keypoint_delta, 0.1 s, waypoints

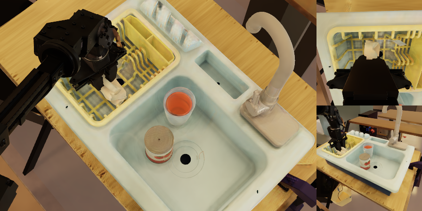R -91 654 311, -1 100 1, 75 0 66, 11. Camera 733, 0 93 37, 100 0 0

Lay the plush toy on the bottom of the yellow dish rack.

R500500500471500474529500526
